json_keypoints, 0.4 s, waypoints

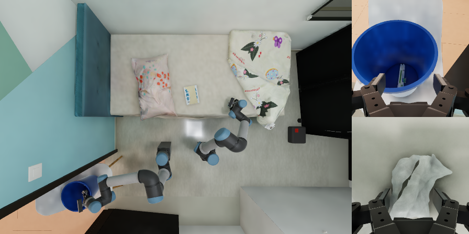R 539 -503 15, 0 0 -100, 92 -40 0, 58. L -268 885 427, -9 70 -71, 99 13 0, 68. Camera 404 107 1774, 0 0 -100, 1 -100 0
{"right": {"points": [539.2, -503.3, 134.5, 503.2, -487.4, 14.6, 574.5, -518.7, 14.4]}, "left": {"points": [-257.6, 801.7, 512.2, -224.8, 891.0, 427.0, -311.9, 880.0, 427.1]}}

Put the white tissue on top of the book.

{"right": {"points": [539.6, -504.4, 143.6, 524.2, -497.7, 23.6, 554.5, -511.0, 23.5]}, "left": {"points": [-257.6, 801.8, 512.3, -224.9, 891.1, 427.0, -311.8, 880.0, 427.1]}}
